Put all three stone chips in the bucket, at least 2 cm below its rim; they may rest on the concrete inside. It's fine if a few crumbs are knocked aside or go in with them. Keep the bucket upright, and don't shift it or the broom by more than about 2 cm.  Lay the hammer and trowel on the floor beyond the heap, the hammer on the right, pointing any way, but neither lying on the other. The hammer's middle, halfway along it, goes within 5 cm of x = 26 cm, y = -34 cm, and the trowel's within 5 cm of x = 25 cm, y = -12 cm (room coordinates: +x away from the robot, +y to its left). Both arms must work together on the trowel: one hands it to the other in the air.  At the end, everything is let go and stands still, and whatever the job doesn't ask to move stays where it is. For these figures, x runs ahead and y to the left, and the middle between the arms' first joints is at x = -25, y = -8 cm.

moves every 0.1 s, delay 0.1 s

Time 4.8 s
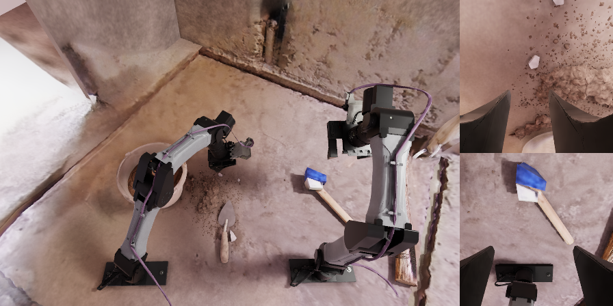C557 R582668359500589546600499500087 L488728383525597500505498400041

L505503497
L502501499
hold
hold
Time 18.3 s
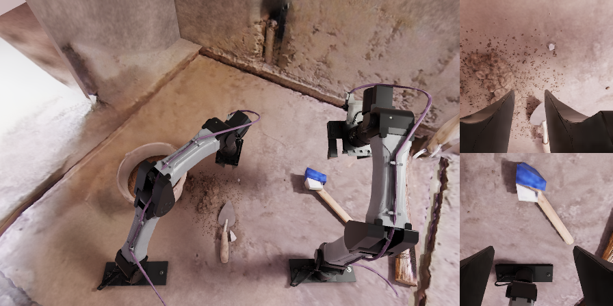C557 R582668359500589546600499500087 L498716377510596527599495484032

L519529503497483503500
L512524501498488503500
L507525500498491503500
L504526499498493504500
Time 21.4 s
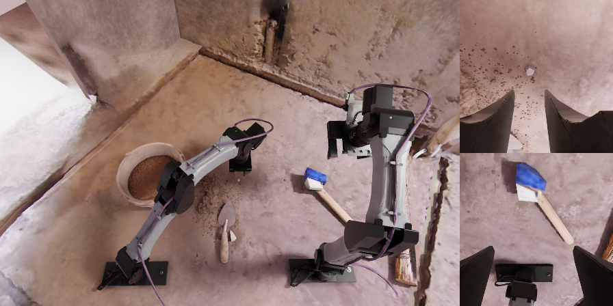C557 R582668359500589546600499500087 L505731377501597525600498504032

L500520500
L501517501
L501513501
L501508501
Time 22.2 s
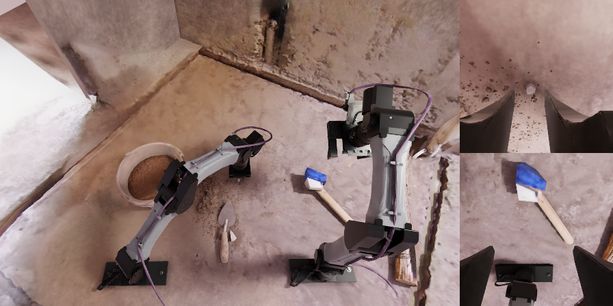C557 R582668359500589546600499500087 L505741377500597524600499504032

L502504501
L501505501
L501505501
L501505501
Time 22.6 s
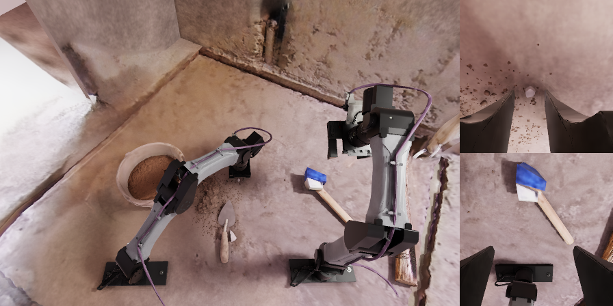C557 R582668359500589546600499500087 L505742377501597525600498504032

L501505501
L501505501
L500505501
L501505501
L500505500500501500492
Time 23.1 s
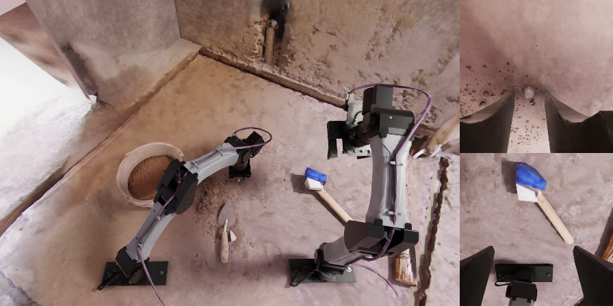C557 R582668359500589546600499500087 L505742377501597525600498504032

L499505499500501500492
L498504499500500501484
L497505499499500501484
L498505498499500501487
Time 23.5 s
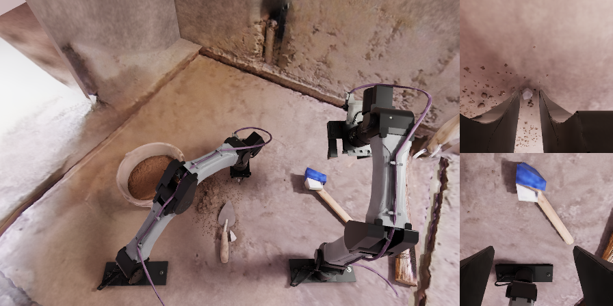C557 R582668359500589546600499500087 L506742378502596527600496504012

L497505498498500501491
L496505498498500502492
L497505498498500502495
L497504498499500501495
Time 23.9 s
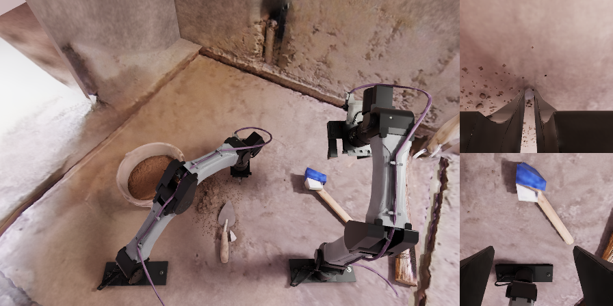C557 R582668359500589546600499500087 L506742378503596527600496504010

L498504500
L497504498
L497504498
L497504498
L497504498
L497504498
L497504498
L497504498
L498504498
L498504498
L497504498
L497504498
L497504498
L499494499
L501484501501500499491
L501468504503500497491
L502452509505500495491
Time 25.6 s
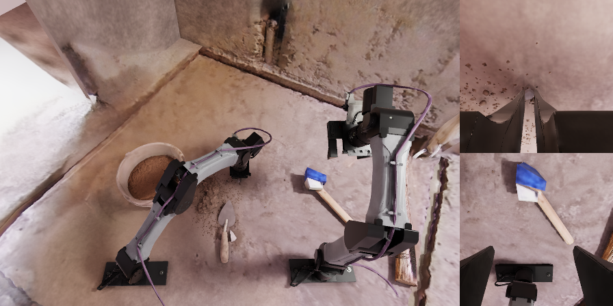C557 R582668359500589546600499500087 L505742376501597525600498504010

L488437509504501495491
L479424513506501493491
L485430516507501491491
L477431514507501491491
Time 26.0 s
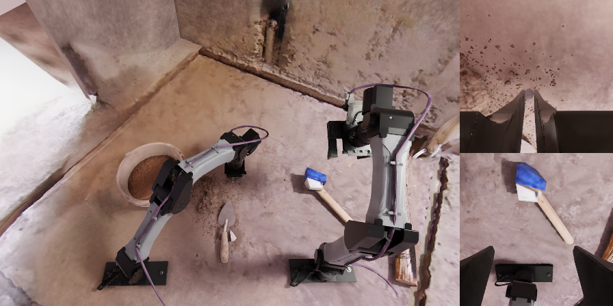C557 R582668359500589546600499500087 L497731376498597523600501505010

L466438506504502494491
L456436501502502495491
L453431503503502495491
L455428503505502494491
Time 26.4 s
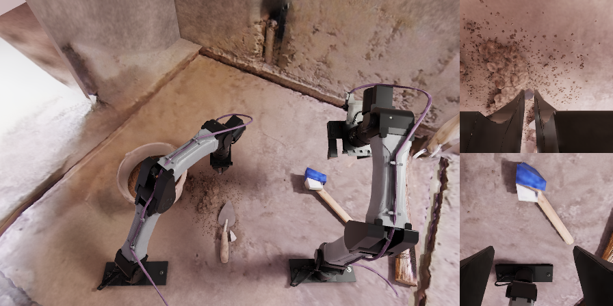C557 R582668359500589546600499500087 L482718376496598520600503506010

L457429501505503494491
L456434499505503493491
L454438499506503492491
L456451500507504492491
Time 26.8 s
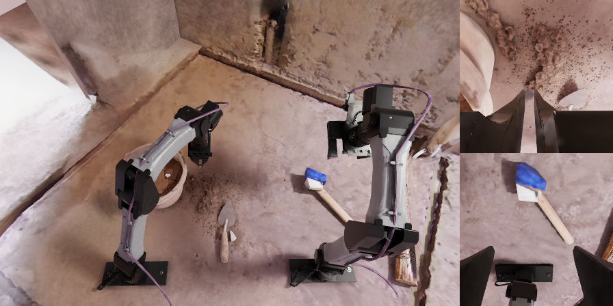C557 R582668359500589546600499500087 L465704374496598518600503507010

L458465498506504493491
L461478497504504495491
L464488499504504495491
L465492502505504495491
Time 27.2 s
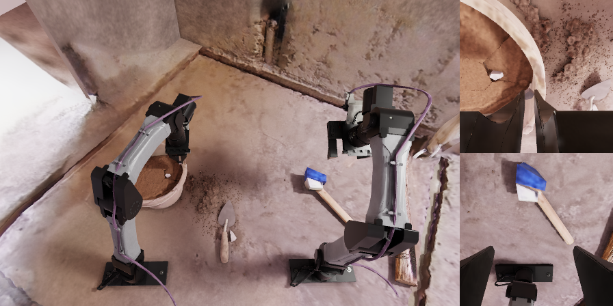C557 R582668359500589546600499500087 L449701373496598517600502507010

L464492501505504495491
L477487502506504495491
L481491503507505495491
L483496504507504495491
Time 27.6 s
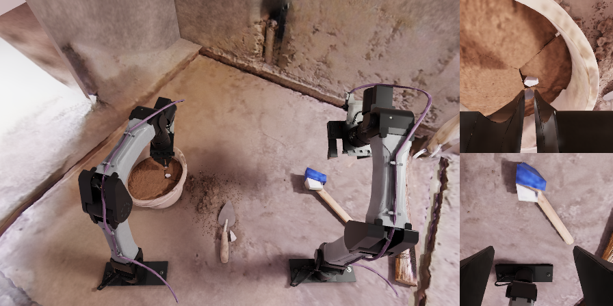C557 R582668359500589546600499500087 L438705372497599516600502506010

L481498503506503496491
L483496504506503496491
L490491505507503496491
L496489506508503496491
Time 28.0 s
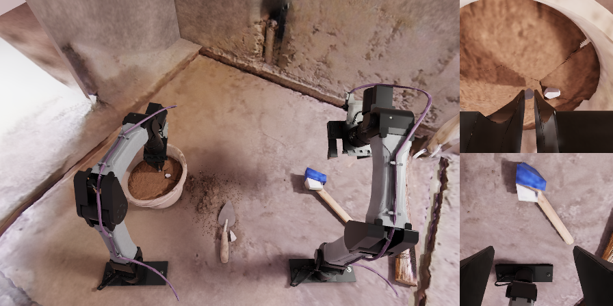C557 R582668359500589546600499500087 L431711370497599513600502505010

L499489507509502496491
L500489507508502496491
L500489506508501496491
L500492506507501496491
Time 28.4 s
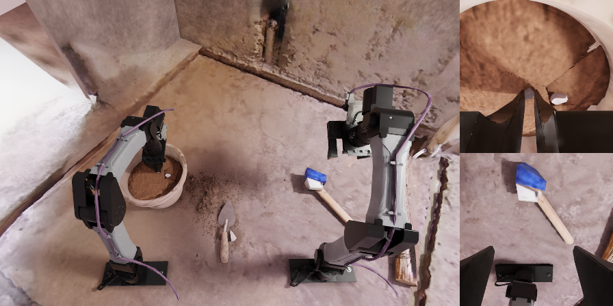C557 R582668359500589546600499500087 L431712371498599515600501504010

L499495506506501497491
L498497506505501497491
L498498506504501498491
L498498506503501498491
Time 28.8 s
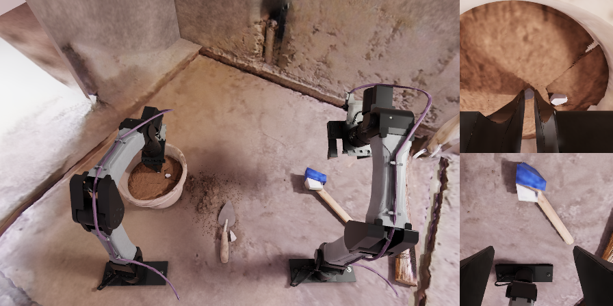C557 R582668359500589546600499500087 L431712371500598518600499503010

L498498506503500498491
L498498506503500498491
L499498506503500498491
L498498506503500499520
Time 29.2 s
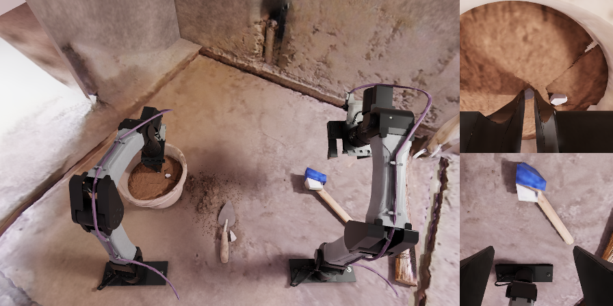C557 R582668359500589546600499500087 L431712371501598518600498503010

L498498506503500499520
L498497506503500499516
L496497505
L496497505
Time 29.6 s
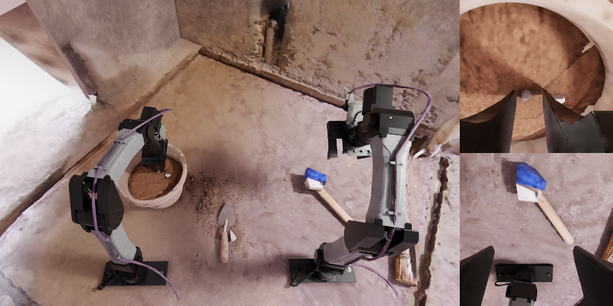C557 R582668359500589546600499500087 L431712371502598519600497503028

L497497504
L497498504
L497497504
L498497503
L498498503
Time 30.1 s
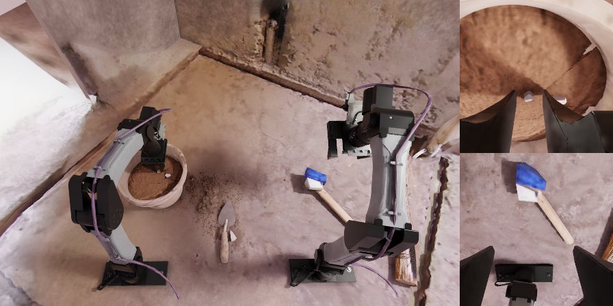C557 R582668359500589546600499500087 L431712372502598519600497503028

L499498503
L499498502
L499498502
L499498502
L500498501
L500498501
L500498501
L500498501
L500498500
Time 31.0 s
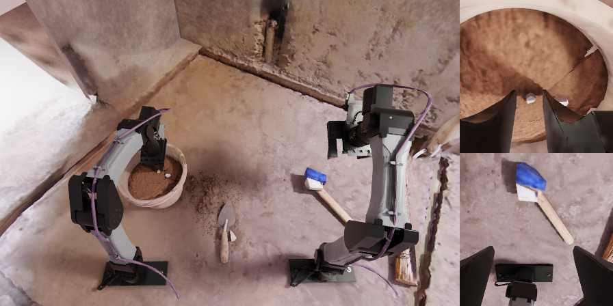C557 R582668359500589546600499500087 L430712372502598520600498503028

L501498500
L501498500
L501498500
L501498500
L502498500
L502498500
R502508499501497500495 L502490500502500499500
R504516499502494501495 L502483501503500499500
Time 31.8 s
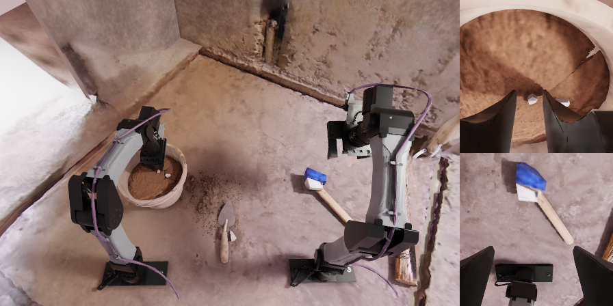C557 R582668360500588547600499500085 L430712372501598520600498503028

R506529495502489502491 L502469500504500498500
R506534492504485502494 L503455501506500498500
R502524492503487502500 L503459504507500498500
R500524492504485502494 L503458501505500498500
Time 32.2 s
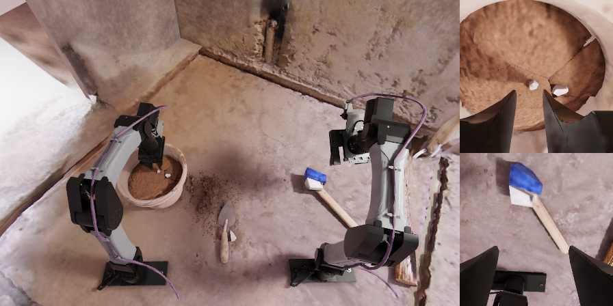C557 R586679358496588547600500509077 L430705372501598522600498503028

R501529495506484503494 L502458494501500499500
R501531493505484503500 L503460496
R500533493505483503494 L504467500502500499500
R499535495506482503494 L504474499
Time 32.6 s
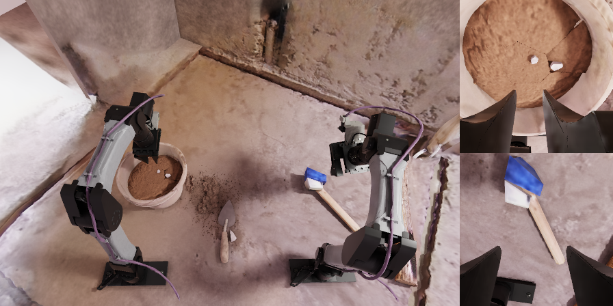C557 R588690357488586549598501521069 L429692369501598522600498503028

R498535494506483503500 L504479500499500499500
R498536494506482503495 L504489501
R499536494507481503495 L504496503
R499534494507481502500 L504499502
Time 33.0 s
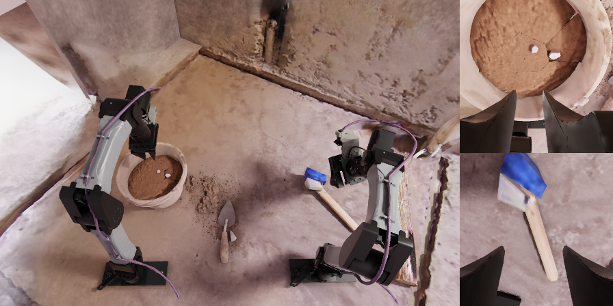C557 R590704355479584550594502535062 L429687369501598521600498503028

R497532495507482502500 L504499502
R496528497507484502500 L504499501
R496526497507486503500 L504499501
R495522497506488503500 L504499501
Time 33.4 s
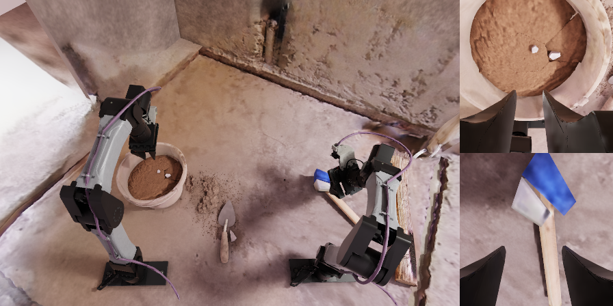C557 R591714354472582551588500548062 L429687369501598521600498503028

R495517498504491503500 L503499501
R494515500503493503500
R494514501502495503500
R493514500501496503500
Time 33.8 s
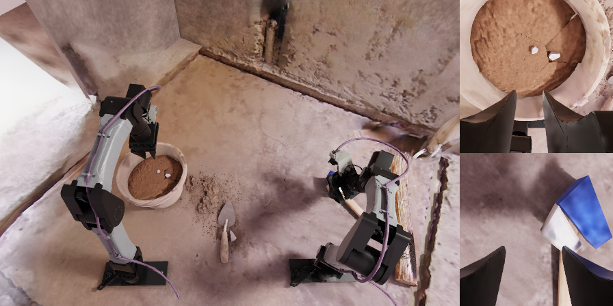C557 R591718354469580551584498554062 L429687369501598521600498503028

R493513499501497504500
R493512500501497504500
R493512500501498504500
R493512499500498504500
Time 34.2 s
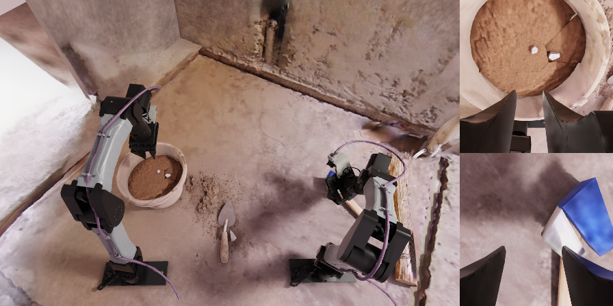C557 R591721354468579551583498556062 L429687369501598521600498504028

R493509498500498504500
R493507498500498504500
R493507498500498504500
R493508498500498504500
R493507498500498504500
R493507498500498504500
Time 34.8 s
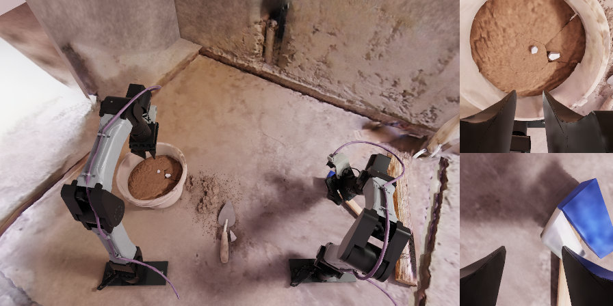C557 R591722354467579552583497556061 L429687369501598521600498504028

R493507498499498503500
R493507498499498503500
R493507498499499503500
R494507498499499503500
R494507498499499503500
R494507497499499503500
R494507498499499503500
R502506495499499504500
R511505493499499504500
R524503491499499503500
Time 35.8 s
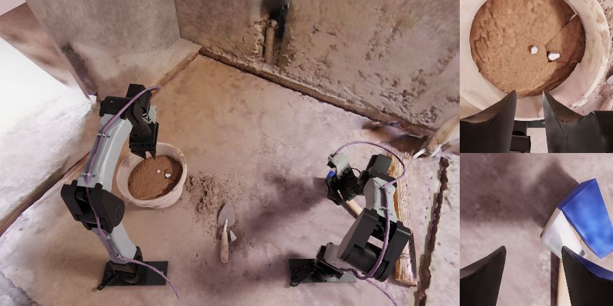C557 R591721354464577553582499557061 L429687369501598521600498504028

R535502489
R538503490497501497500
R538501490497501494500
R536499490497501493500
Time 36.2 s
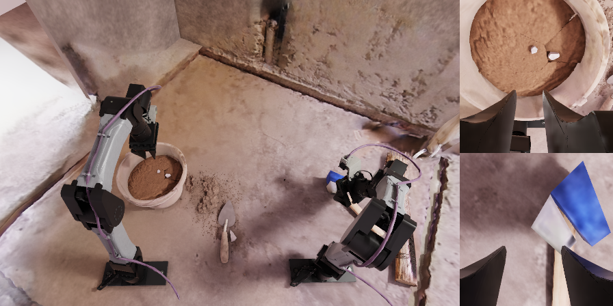C557 R598721352460575553582504557060 L429687369501598521600498504028

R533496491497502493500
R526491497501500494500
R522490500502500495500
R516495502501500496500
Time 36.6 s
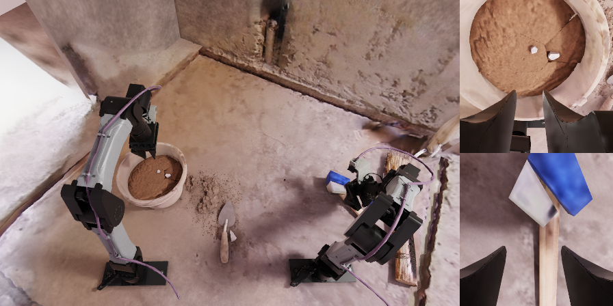C557 R606722349464578552584502555060 L429687369501598521600498504028

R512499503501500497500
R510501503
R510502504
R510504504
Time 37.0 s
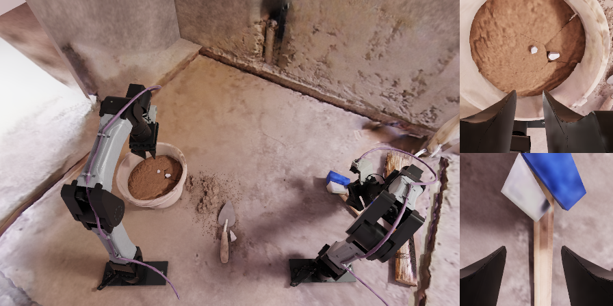C557 R608723349464578552583502555060 L429687369501598521600498504028

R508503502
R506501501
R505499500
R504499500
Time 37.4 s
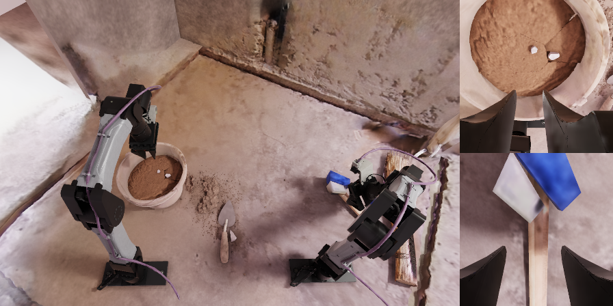C557 R609724349465578552583501555060 L429687369501598521600498504028

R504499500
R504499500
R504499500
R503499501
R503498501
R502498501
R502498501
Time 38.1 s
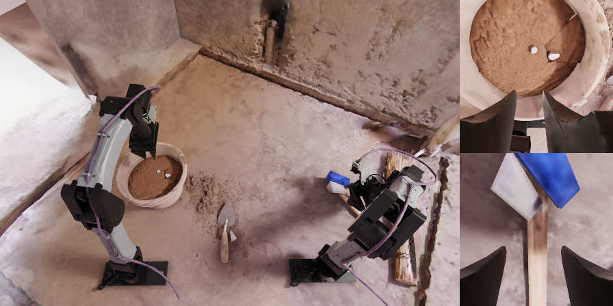C557 R609724349465578552584501555060 L429687369501598521600498504028

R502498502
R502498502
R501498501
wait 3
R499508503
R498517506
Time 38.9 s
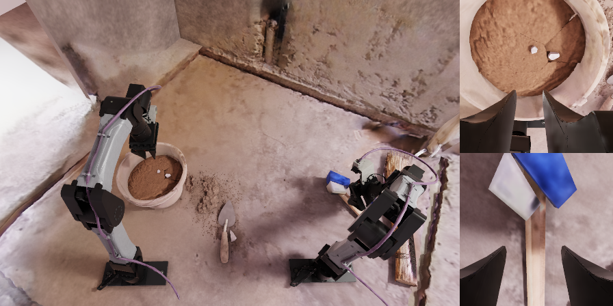C557 R610724350467578553584499555060 L429687369501598521600498504028

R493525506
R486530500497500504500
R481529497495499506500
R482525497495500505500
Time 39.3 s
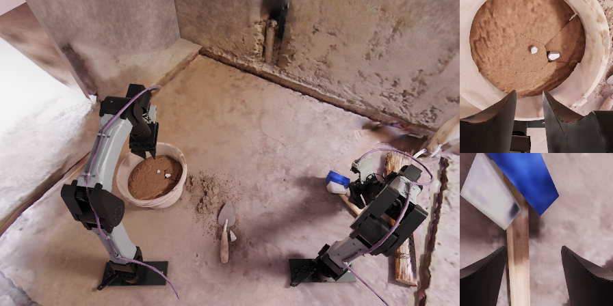C557 R612729354469577555583495555060 L429687369501598521600498504028

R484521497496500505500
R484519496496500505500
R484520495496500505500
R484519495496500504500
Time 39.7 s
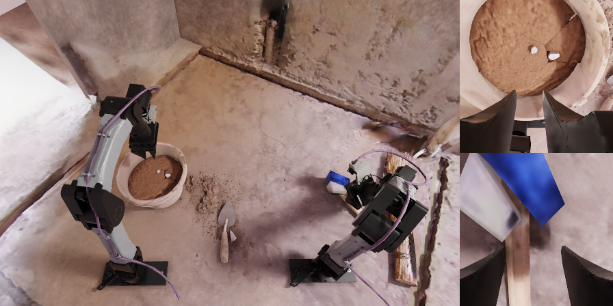C557 R612733355468578555584495555060 L429687369501598521600498504028

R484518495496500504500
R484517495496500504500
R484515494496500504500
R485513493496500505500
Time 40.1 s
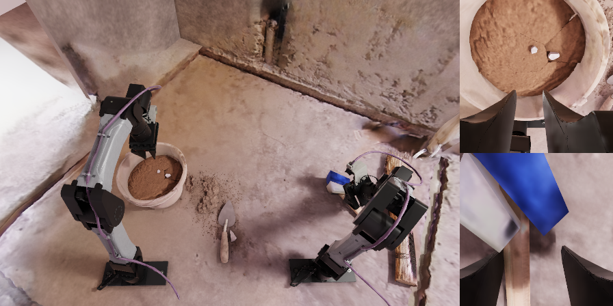C557 R611735356469578555584495555060 L429687369501598521600498504028

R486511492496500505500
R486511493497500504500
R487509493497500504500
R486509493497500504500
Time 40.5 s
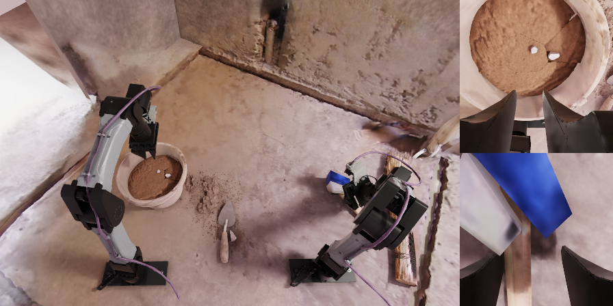C557 R610736355468578554584496555060 L429687369501598521600498504028

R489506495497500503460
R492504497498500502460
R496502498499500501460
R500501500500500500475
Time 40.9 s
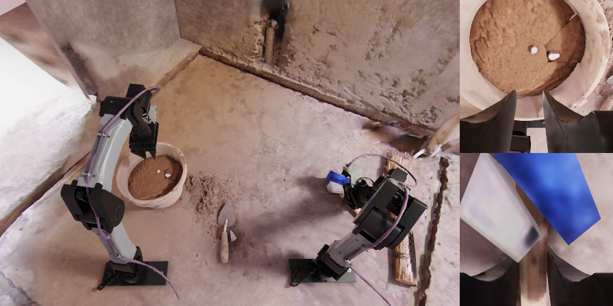C557 R607738354466578552584500555026 L429687369501598521600498504028

R500501500500500500475
R500501500500500500475
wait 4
R501491506504499500490
R501482511507499500490
R502463521514498500490
R502444530520496499490
R500427535522496499490
R502428537523496498490
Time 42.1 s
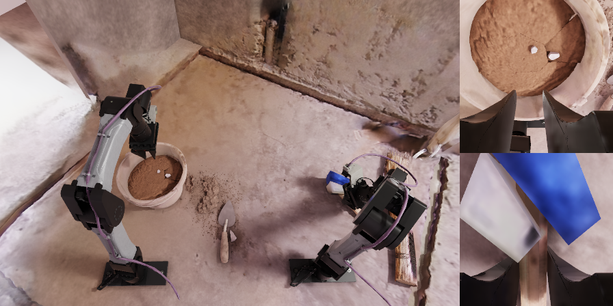C557 R606736353464578551584503555026 L429687369501598521600498504028

R505434539524496497490
R502428538524496498490
R500436533521496498490
R492434542520496499490
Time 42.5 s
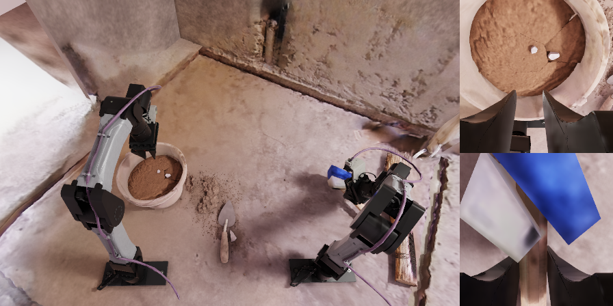C557 R606729356465576554583499556026 L429687369501598521600498504028

R493439540520496499490
R486439546518496501490
R484439548517496501490
R489441544518497500490
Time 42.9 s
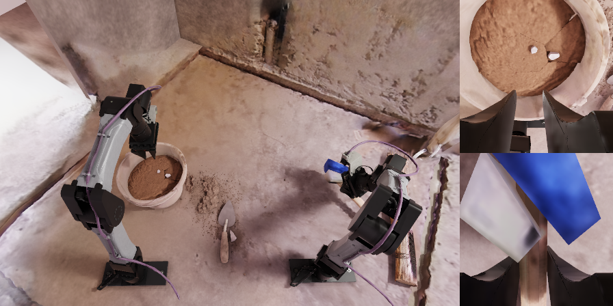C557 R601725363463575554582499558026 L429687369501598521600498504028

R487444546517497501490
R482448548515498502490
R476447555515497503490
R480450549515497504490
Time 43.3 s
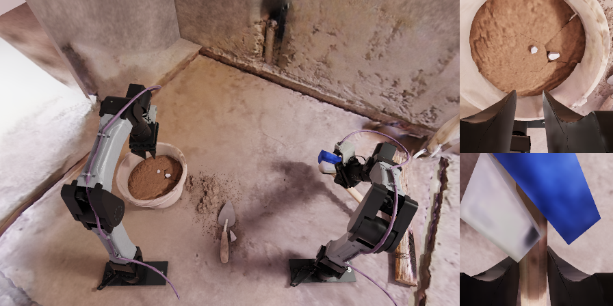C557 R595721372462574555580497559026 L429687369501598521600498504028

R481453547513499504490
R480454549512499503490
R477452556513499503490
R481451549514498503490
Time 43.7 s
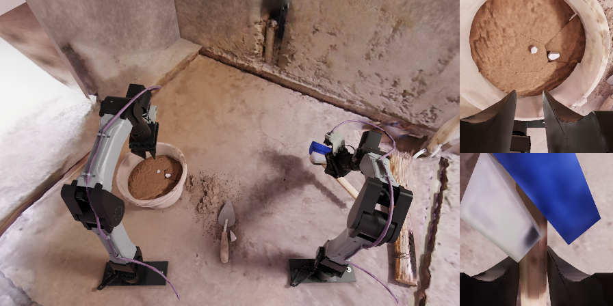C557 R588720380461575554580500560026 L429687369501598521600498504028

R480451549514499503490
R479452551513500503490
R475451557513499503490
R479451549514499503490
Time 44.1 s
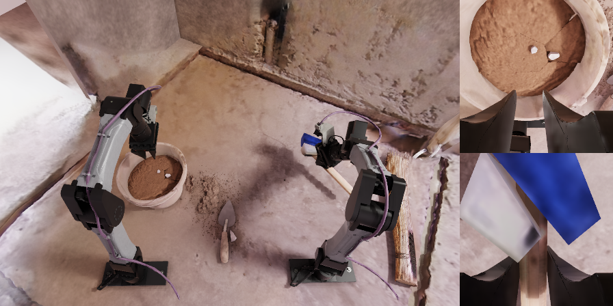C557 R580720390460575552581502559026 L429687369501598521600498504028

R479450549515499503490
R478450550515500503490
R473450557515500503490
R479449546515499503490
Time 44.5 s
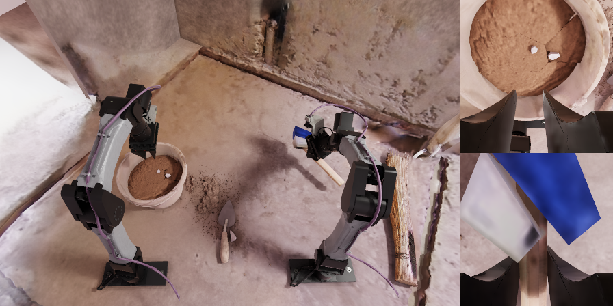C557 R573721399460575552581502559026 L429687369501598521600498504028

R486448537515499503490
R485447540515500502490
R480446551516500502490
R482446546516500502490
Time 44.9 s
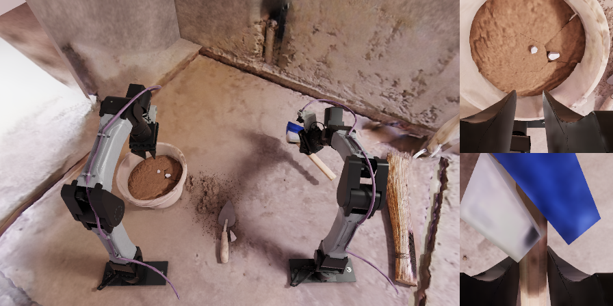C557 R568721405461576553582502557026 L429687369501598521600498504028

R476446546516499503490
R483445539516499503490
R480445547517500502490
R475445550518501502490
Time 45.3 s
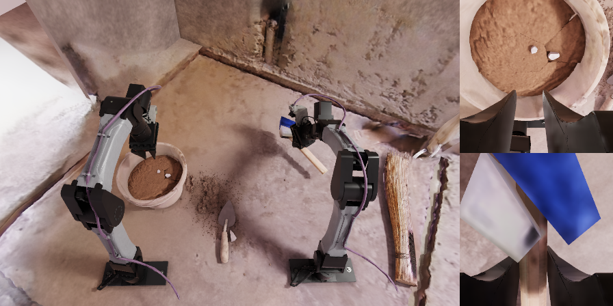C557 R562722411461576553582503557026 L429687369501598521600498504028

R480444545518500502490
R476444546518500503490
R484442538517500503490
R489440537517500503490
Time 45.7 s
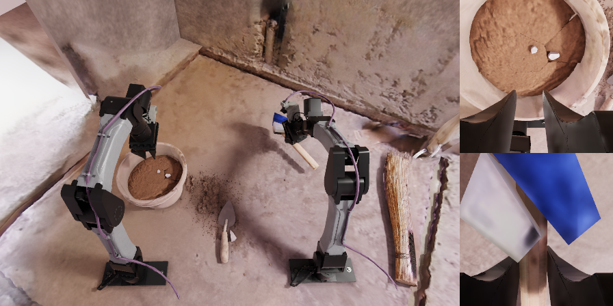C557 R555724418462575554583501556026 L429687369501598521600498504028

R487449538518500503490
R483458544518501503490
R485472536514501502490
R490482524509500501490
